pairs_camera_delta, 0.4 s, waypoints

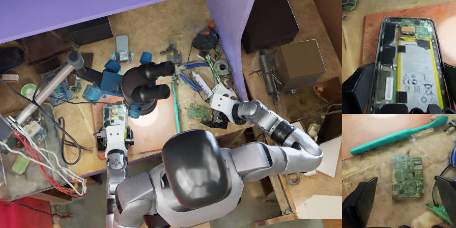R 106 -7 1296, -74 0 68, 25 -93 27, 65. L -171 46 1299, -11 -64 76, 99 -3 12, 74. Camera 1288, 0 -27 -96

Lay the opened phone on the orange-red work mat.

R: position x=+0 y=+0 z=+0 grip=-1 | L: position x=+0 y=+3 z=+3 rotation rx=-0.6 ry=-0.4 rz=+0.1 grip=+7
